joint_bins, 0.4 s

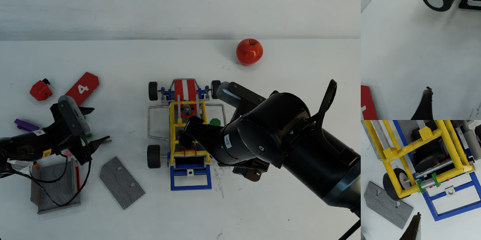R joints 38 100 -92 -1 65 60, 331 -40 196, 28 20 -94, -35 -89 -30, 95. L joints 9 109 -58 88 -40 -30, 457 218 89, 62 -55 -56, -78 -50 -38, 69. Camera 97 23 684, 53 0 -85, -1 -100 0

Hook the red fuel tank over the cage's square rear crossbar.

107 118 127 163 133 140 207 124 134 110 118 174 91 178
